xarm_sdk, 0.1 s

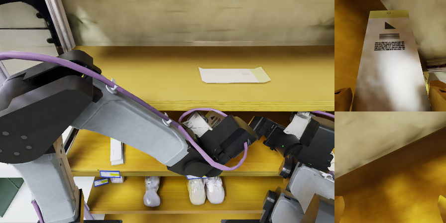R 256 -297 105, 95 -2 -32, -15 -90 -40, 92. L 221 -141 110, 81 -36 -46, 20 -58 79, 73. Camera -155 6 526, 76 1 -65, 0 -100 -1
right.set_servo_cartesian([255.9, -297.3, 104.5, -129.1, -59.3, -56.3])
right.set_gripper_position(839)
left.set_servo_cartesian([221.3, -140.8, 110.3, 120.3, -23.4, 53.2])
left.set_gripper_position(669)

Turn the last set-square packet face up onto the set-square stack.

right.set_servo_cartesian([252.4, -264.7, 97.0, -119.4, -43.8, -69.0])
right.set_gripper_position(850)
left.set_servo_cartesian([218.0, -131.2, 123.1, 113.3, -8.2, 49.1])
left.set_gripper_position(608)
